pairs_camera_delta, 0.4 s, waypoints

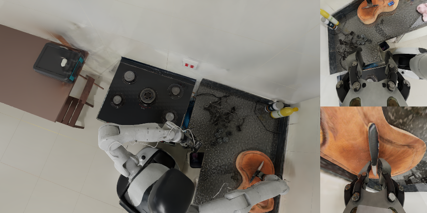R 749 525 1241, 6 17 98, -74 -66 15, 17. L 224 245 1026, 74 43 52, -52 85 4, 59. Camera 1406, 0 -22 -98

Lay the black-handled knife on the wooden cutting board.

R: position x=+0 y=+2 z=+8 rotation rx=+0.1 ry=+0.1 rz=+0.3 grip=-17 | L: position x=+0 y=+0 z=-1 rotation rx=+0.5 ry=-0.2 rz=-0.4 grip=+1
